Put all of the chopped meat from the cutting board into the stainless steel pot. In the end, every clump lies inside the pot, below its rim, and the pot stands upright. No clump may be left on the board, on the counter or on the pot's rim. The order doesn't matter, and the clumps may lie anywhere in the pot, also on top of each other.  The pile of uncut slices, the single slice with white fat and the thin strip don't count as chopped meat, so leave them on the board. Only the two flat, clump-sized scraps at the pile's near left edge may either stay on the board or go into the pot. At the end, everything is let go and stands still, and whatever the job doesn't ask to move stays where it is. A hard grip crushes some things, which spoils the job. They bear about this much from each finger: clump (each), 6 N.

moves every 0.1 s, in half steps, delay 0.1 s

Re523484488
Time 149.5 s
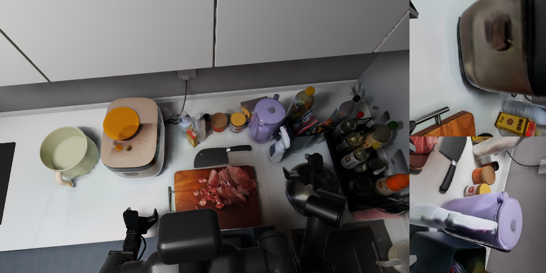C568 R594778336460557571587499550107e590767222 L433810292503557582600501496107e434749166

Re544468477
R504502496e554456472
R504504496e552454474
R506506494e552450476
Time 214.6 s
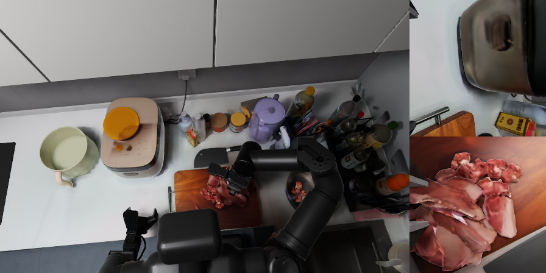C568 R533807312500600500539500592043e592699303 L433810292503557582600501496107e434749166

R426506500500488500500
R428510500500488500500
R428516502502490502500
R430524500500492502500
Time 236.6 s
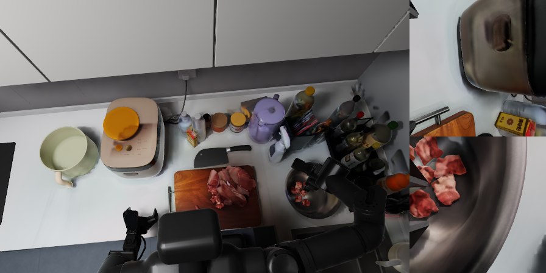C568 R627828320500600499554500584042e624709264 L433810292503557582600501496107e434749166

R473410490502502502492
R459412483504500502492
R452418470504500502495
R451422466
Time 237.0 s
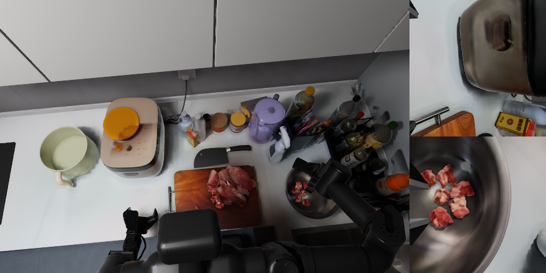C568 R622812314501600498554501584036e628709248 L433810292503557582600501496107e434749166

R449426464
R451426460e499512434
R472456476e497510460
R488486499
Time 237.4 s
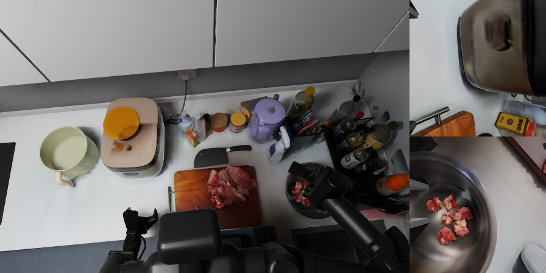C568 R613798306500600499554501584036e629711235 L433810292503557582600501496107e434749166

R500496504
hold
hold
R496500504e500500502
R485502513502494500500e501496516
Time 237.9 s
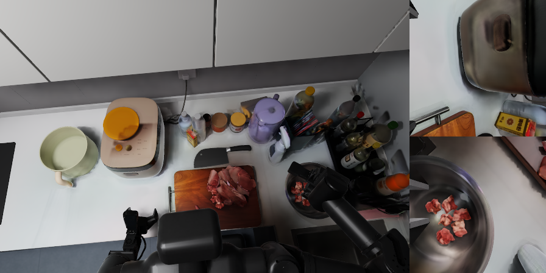C568 R613797306500600499554501584036e629711235 L433810292503557582600501496107e434749166

R466504525502488502500e501490534
R449506536502484504500e502486552
R434510545502480504500e498482570
R420514546502476504500e493478584
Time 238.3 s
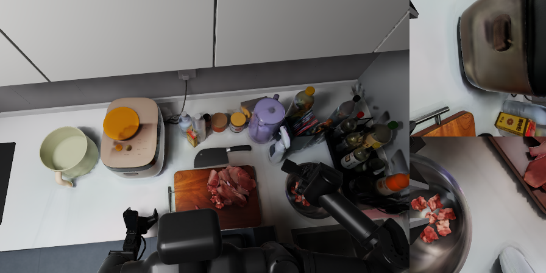C568 R604799312497600501547501588036e629709242 L433810292503557582600501496107e434749166

R404514547502474506500e486474595
R392516542500474506500e478474605
R381520533500474506500e465474612
R374518526500474506500e455470615
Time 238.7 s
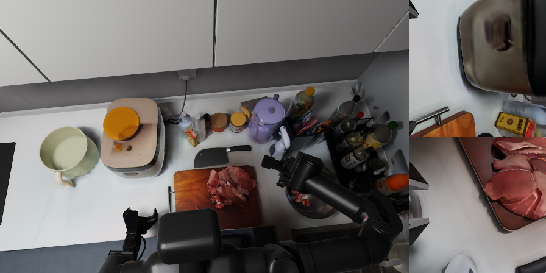C568 R583802320492600501531502595036e625705262 L433810292503557582600501496107e434749166

R368516518500474506500e441470616
R367518506500476504500e429472615
R370520494498478502500e415474610
R373522482498482500500e404478603
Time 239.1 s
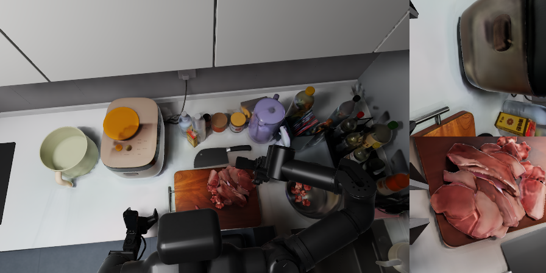C568 R556806323487599499515503599036e612699285 L433810292503557582600501496107e434749166

R380524472498484498500e396482592
R391524463498484496500e391486580
R403522458498488494500e388488567
R415522455501490492500e389490555
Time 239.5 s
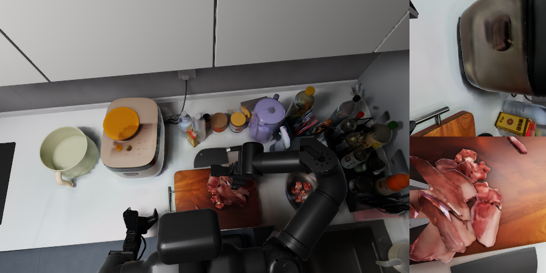C568 R532810316489599496506504600036e592695303 L433810292503557582600501496107e434749166

R425520458503492492500e392492544
R437520457503492490500e399496532
R451518462503494490500e408498523
R461516465503496492500e421500516
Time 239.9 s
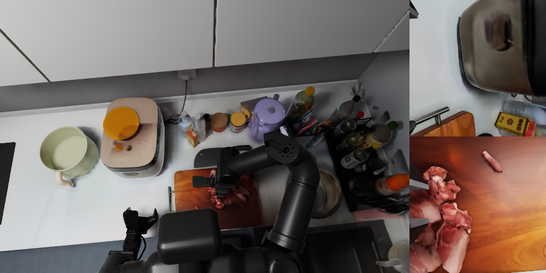C568 R517814308495600498502502600036e571694311 L433810292503557582600501496107e434749166

R472512474505496492500e437500509
R479508480502496494500e454500504
R487506489e472502502
R496504498e488502501
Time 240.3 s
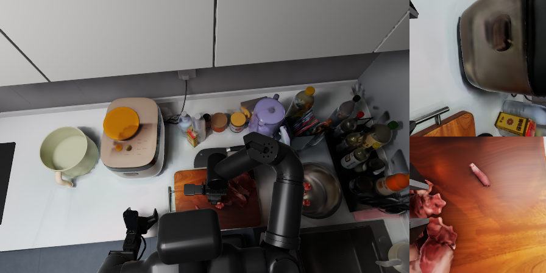C568 R512815302499600499500501600035e560693313 L433810292503557582600501496107e434749166

hold
hold
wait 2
R500504502
R500508502
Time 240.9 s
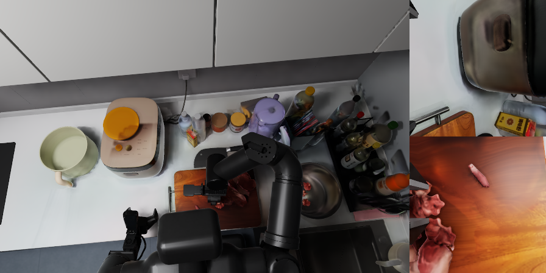C568 R511816302500600499499501600035e559694313 L433810292503557582600501496107e434749166

R500510500
R500510498e512528501
R500510498e516532501
R496510498
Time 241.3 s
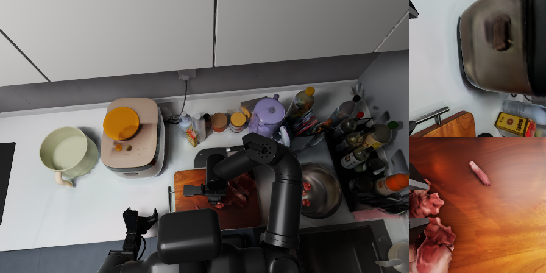C568 R512818302500600500499500600035e559696313 L433810292503557582600501496107e434749166

R496510500
R498510502
R498510500
R500510498e512526499
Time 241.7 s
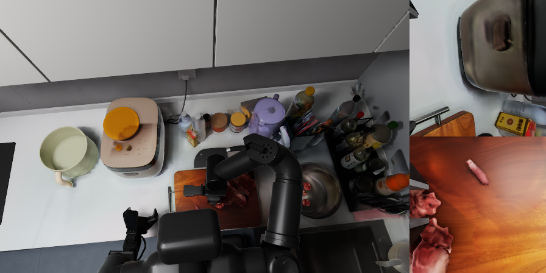C568 R511820302500600500500500600035e560699313 L433810292503557582600501496107e434749166

R500510498e514528499
R498510498
R498508500
R500508502
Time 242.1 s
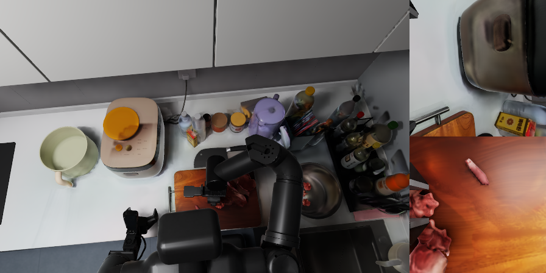C568 R511822302500600499499501600035e562703313 L433810292503557582600501496107e434749166

R500510502
R500512500e508524499
R500512496e508526499
R498510496
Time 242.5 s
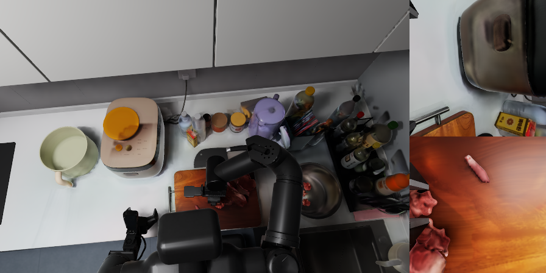C568 R511824302500600500499500600035e562705313 L433810292503557582600501496107e434749166

R498508500
R500508502
R498510502
R500510500
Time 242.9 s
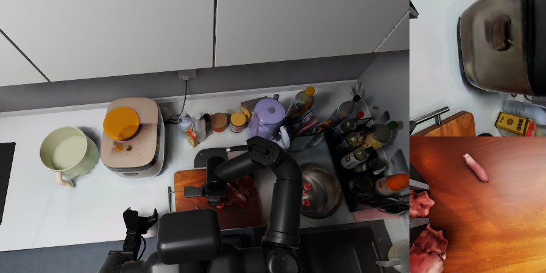C568 R511825302500600500500500600035e563708313 L433810292503557582600501496107e434749166

R500510498e506522496
R500510498e508522497
R498508498
R500508500
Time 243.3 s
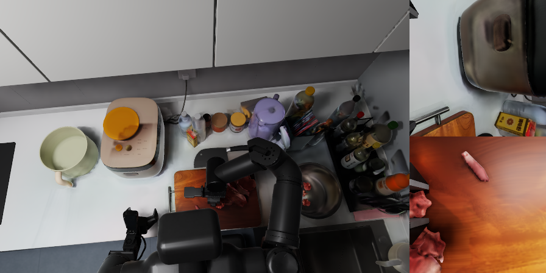C568 R511827302500600499499501600035e563711313 L433810292503557582600501496107e434749166

R500510500
R500506500
hold
Re504510498
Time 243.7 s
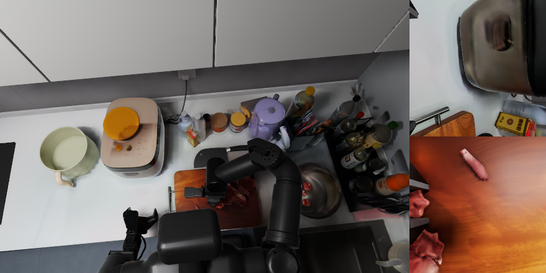C568 R511829302500600500500500600035e563712312 L433810292503557582600501496107e434749166

Re504510498
hold
hold
hold
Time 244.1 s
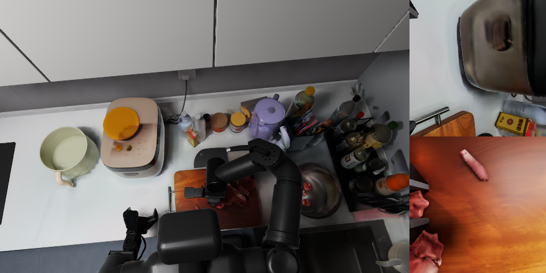C568 R511829302500600499499501600035e564713312 L433810292503557582600501496107e434749166

R500500500502500500491
R500500500502500498491
R500500498500500500493
hold
hold
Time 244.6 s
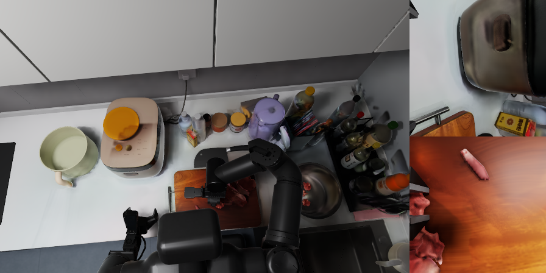C568 R511829302500600500500500600028e564713312 L433810292503557582600501496107e434749166

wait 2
R496500500
R492500499
R490498499
R490498499
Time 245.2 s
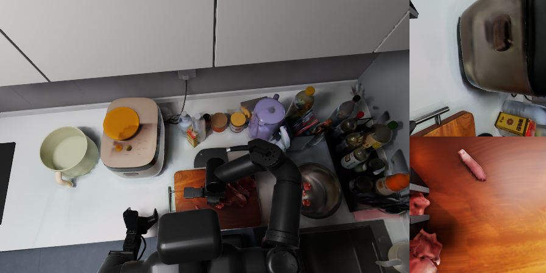C568 R510829302499600500500500600027e563713312 L433810292503557582600501496107e434749166

R492476501
R494454502
R496444506
R502446506e518474499
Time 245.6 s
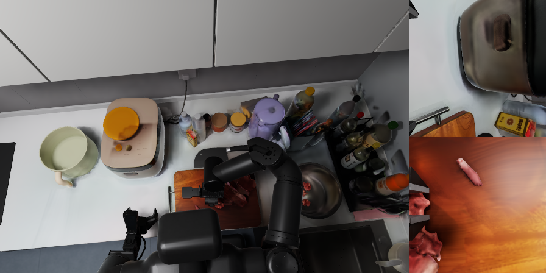C568 R509823301500600499500501600027e564710313 L433810292503557582600501496107e434749166

R523442508e539468495
R542436507
R530458506
R510484505
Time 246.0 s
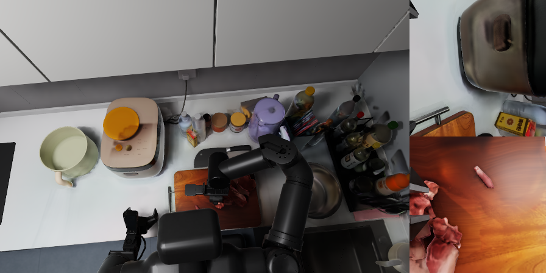C568 R514812302500600500500500600027e570703312 L433810292503557582600501496107e434749166

R502498500
hold
hold
R530490502500506498500
R558480503500510498500
